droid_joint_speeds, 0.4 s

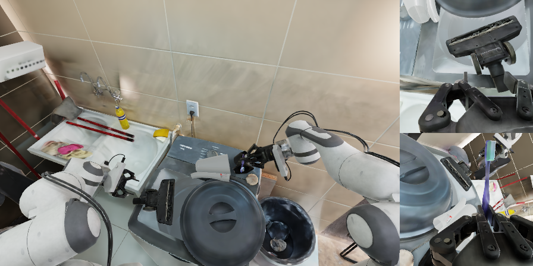R joints 14 0 -11 -128 70 107 -5, 505 -130 247, -2 91 -42, 50 37 78, 13. L joints 15 -5 9 -142 -44 121 -16, 437 434 106, 13 -60 -79, -90 27 -35, 68. Camera -69 58 1034, 70 3 -71, 1 -100 -3

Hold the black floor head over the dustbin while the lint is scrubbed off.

[-0.29, 0.05, -0.27, -0.31, -0.15, -0.16, 0.16, 1.00, 0.11, -0.01, 0.09, -0.12, 0.04, 0.09, -0.26, 0.24]
